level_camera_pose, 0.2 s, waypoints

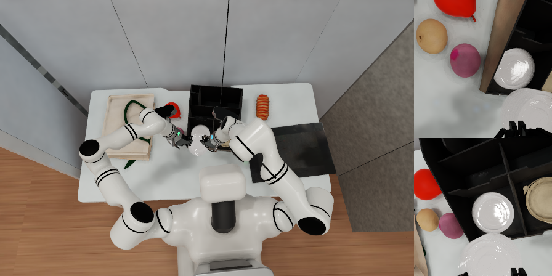R -14 1128 373, -28 96 10, 90 29 -31, 6. L -100 1130 381, 30 95 5, 94 -30 14, 7. Camera 1278, -1 94 34, 100 1 0
R496782343472596510590529469006 L475782345530595505594470514007

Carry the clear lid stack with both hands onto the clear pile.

R498782351473596510590529469000 L475783352529596505594471514000
